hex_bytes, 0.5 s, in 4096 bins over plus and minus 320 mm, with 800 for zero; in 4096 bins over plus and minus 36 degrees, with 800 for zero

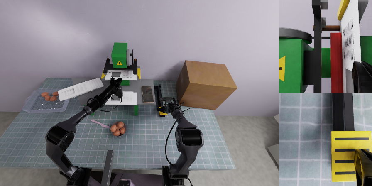R 224 808 485, -1 88 47, 100 0 2, 0. L -117 589 591, 49 1 87, 0 100 -1, 2. Camera 893, 2 78 63, 100 -3 0

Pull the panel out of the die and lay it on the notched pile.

800800800800800800FFF96483559681381B801FFF
